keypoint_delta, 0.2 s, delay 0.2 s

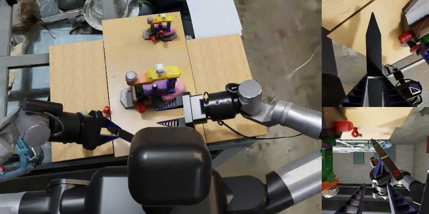R 6 896 283, -94 33 -7, 9 3 -100, 40. L -132 938 241, 68 72 12, 22 -36 91, 27. Camera 1063, 1 94 33, 100 -1 0

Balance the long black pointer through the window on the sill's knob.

R500500501501499504501500495 L551522534525469488549442499
